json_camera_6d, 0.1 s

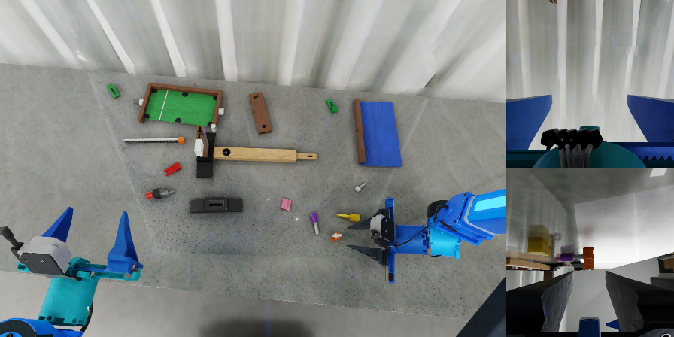R 218 150 706, -86 7 51, -15 91 -38, 37. L -234 73 483, 8 -88 46, -100 -5 8, 84. Camera 750, 0 -38 -92
{"right": {"position": [0.218, 0.150, 0.706], "rotation": [0.490, 0.406, 0.771, -0.153, 0.911, -0.382], "gripper": 0.037}, "left": {"position": [-0.234, 0.073, 0.483], "rotation": [0.045, 0.468, 0.882, -0.995, -0.053, 0.079], "gripper": 0.084}}

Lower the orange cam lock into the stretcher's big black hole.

{"right": {"position": [0.218, 0.150, 0.706], "rotation": [0.490, 0.406, 0.772, -0.155, 0.911, -0.381], "gripper": 0.036}, "left": {"position": [-0.234, 0.073, 0.483], "rotation": [0.045, 0.468, 0.882, -0.995, -0.053, 0.080], "gripper": 0.084}}
